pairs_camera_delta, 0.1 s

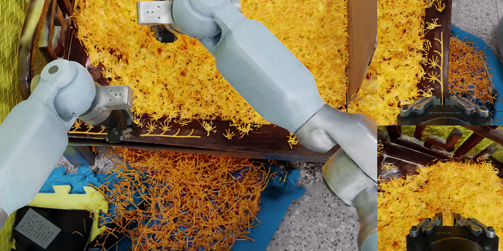R -77 -215 1269, -33 -8 94, -3 -99 -10, 18. L -111 18 1328, 34 28 90, -4 96 -29, 3. Camera 1286, 0 -29 -96

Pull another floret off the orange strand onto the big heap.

R: position x=+5 y=-1 z=+17 rotation rx=+0.2 ry=+0.6 rz=+0.0 grip=-18 | L: position x=+0 y=+0 z=+0 rotation rx=+0.1 ry=+0.0 rz=+0.0 grip=-3
